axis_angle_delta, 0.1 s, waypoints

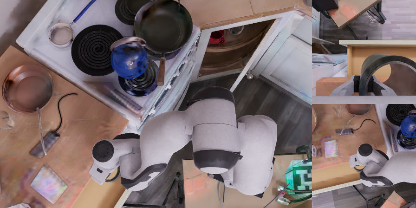R 441 175 81, -1 -1 -100, 18 98 -1, 13. Camera 233 260 1569, 9 -23 -97, -92 -38 0

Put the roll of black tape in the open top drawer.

position: -1.4 2.3 -3.8; rotation: 0.61 -0.79 0.05 1.0; gripper: 0.0
